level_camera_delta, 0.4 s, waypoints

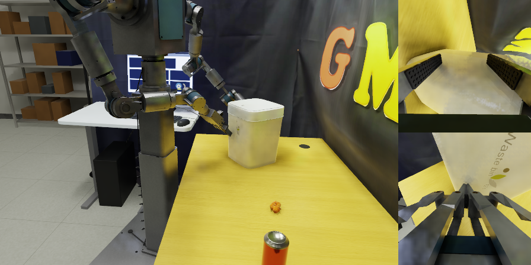R 149 469 1275, 55 66 51, 67 1 -74, 0. L 356 481 1393, 36 35 -86, 21 -93 -29, 93. Base. Camera 620, 0 34 94, 100 0 0

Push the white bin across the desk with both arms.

R501500487500504501500 L505500479500505500501
